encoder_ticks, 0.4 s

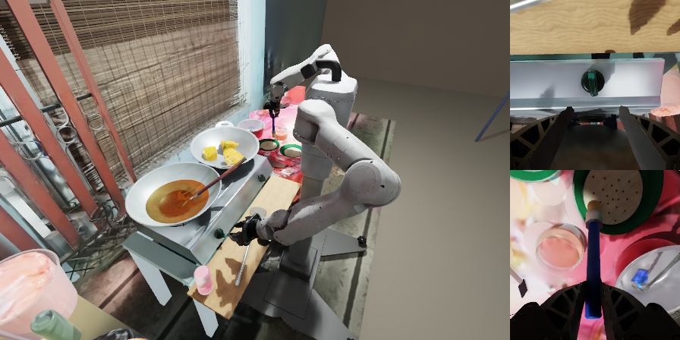R joints 36 -22 -71 -87 -11 -10 48, 393 -514 368, 14 -23 -96, 87 50 0, 15. L joints -5 48 61 -114 131 13 6, 201 420 329, 82 -4 -58, 6 100 1, 56. Camera -119 907 1103, 33 -71 -62, -91 -42 0
2455,1795,1236,1055,1924,1933,2596,15,1996,2596,2737,750,3544,2198,2114,56

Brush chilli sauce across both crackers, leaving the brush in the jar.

2387,1778,1244,1091,1933,1937,2544,0,1996,2596,2737,750,3544,2198,2114,56
